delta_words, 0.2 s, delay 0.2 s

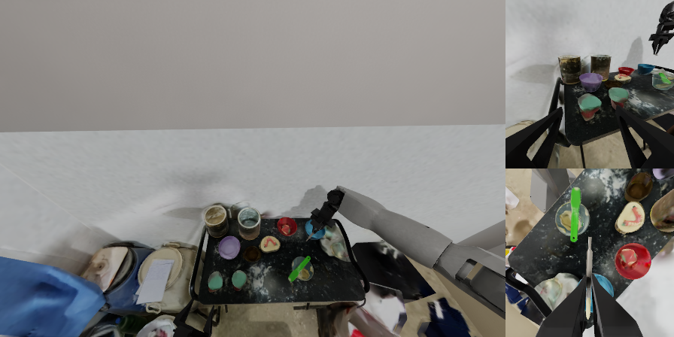R 301 739 369, -30 91 -28, -68 1 74, 8. L -190 790 100, 28 5 96, 96 0 -28, 84. Base. Camera 897, 0 67 74, 100 0 0

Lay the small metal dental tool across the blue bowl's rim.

R right 38 up 2 away 26 tipaway 0 close 8 L right 0 tipaway 0 open 2
